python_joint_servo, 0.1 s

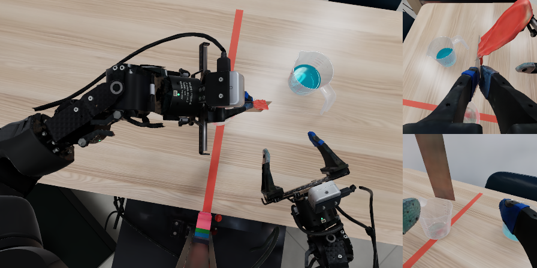R joints -27 31 -10 90 12 15 40, 252 -131 194, 86 51 6, 51 -86 3, 82. L joints -41 -40 51 106 -51 -31 37, 290 -38 277, 22 -85 -48, -97 -18 -14, 1. Camera 144 9 758, 17 4 -99, 19 -98 -1
right.servo_j([-0.478, 0.535, -0.182, 1.570, 0.214, 0.255, 0.695])
right.gripper.move(0.082)
left.servo_j([-0.718, -0.691, 0.897, 1.845, -0.893, -0.537, 0.649])
left.gripper.move(0.001)

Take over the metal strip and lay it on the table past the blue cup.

right.servo_j([-0.432, 0.473, -0.200, 1.495, 0.200, 0.219, 0.741])
right.gripper.move(0.081)
left.servo_j([-0.807, -0.554, 0.919, 1.699, -1.040, -0.463, 0.782])
left.gripper.move(0.000)
